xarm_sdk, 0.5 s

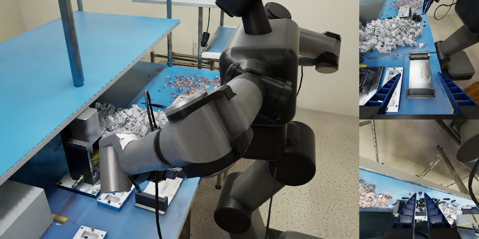R 147 -321 20, 46 27 -84, -50 87 0, 20. L 238 240 111, -5 -74 -67, -100 7 0, 102. Camera -49 917 755, 26 -81 -54, -95 -30 0
right.set_servo_cartesian([147.2, -320.6, 19.8, -179.9, 32.3, -150.1])
right.set_gripper_position(167)
left.set_servo_cartesian([238.0, 239.7, 111.3, -179.6, -48.2, -94.5])
left.set_gripper_position(846)

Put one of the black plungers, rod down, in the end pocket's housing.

right.set_servo_cartesian([145.5, -321.0, 11.7, -179.9, 32.1, -150.1])
right.set_gripper_position(163)
left.set_servo_cartesian([237.8, 239.5, 111.3, -179.6, -48.2, -94.5])
left.set_gripper_position(849)
